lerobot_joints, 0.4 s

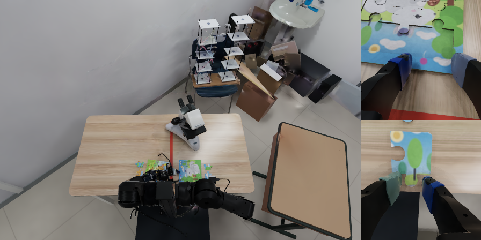R joints -28 61 -42 98 66 -27 2, 99 -247 14, 35 1 -94, 3 -100 0, 23. L joints -22 -18 69 50 -1 -24 -26, 191 -52 16, 10 -87 -47, -99 -12 0, 40. Camera -155 -47 1329, 51 -1 -86, 0 -100 1
{"right_j1.pos": -27.8, "right_j2.pos": 61.1, "right_j3.pos": -42.0, "right_j4.pos": 97.7, "right_j5.pos": 65.6, "right_j6.pos": -27.1, "right_j7.pos": 1.8, "right_grip.pos": 22, "left_j1.pos": -22.0, "left_j2.pos": -18.4, "left_j3.pos": 68.7, "left_j4.pos": 49.6, "left_j5.pos": -0.9, "left_j6.pos": -24.1, "left_j7.pos": -26.4, "left_grip.pos": 40}

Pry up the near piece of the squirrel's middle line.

{"right_j1.pos": -28.4, "right_j2.pos": 60.9, "right_j3.pos": -41.7, "right_j4.pos": 97.5, "right_j5.pos": 65.8, "right_j6.pos": -26.8, "right_j7.pos": 1.8, "right_grip.pos": 21, "left_j1.pos": -21.5, "left_j2.pos": -19.4, "left_j3.pos": 69.7, "left_j4.pos": 48.4, "left_j5.pos": 0.4, "left_j6.pos": -23.6, "left_j7.pos": -23.8, "left_grip.pos": 39}
